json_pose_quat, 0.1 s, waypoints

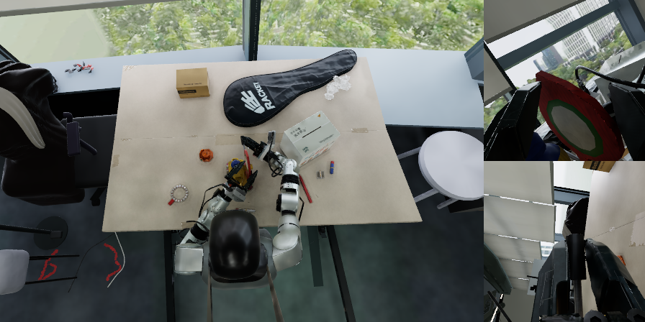R 419 -42 109, 62 78 9, 17 -2 -99, 14. L 275 -51 190, 66 -68 33, -46 -71 -54, 53. Camera 3 -15 1039, 33 -2 -94, -6 -100 0
{"right": {"position": [0.419, -0.042, 0.109], "rotation": [0.677, -0.652, 0.175, -0.292], "gripper": 0.014}, "left": {"position": [0.275, -0.051, 0.190], "rotation": [0.081, 0.441, -0.374, 0.812], "gripper": 0.053}}

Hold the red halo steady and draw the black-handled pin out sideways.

{"right": {"position": [0.417, -0.047, 0.122], "rotation": [0.641, -0.666, 0.110, -0.365], "gripper": 0.000}, "left": {"position": [0.275, -0.052, 0.190], "rotation": [0.078, 0.439, -0.378, 0.811], "gripper": 0.054}}
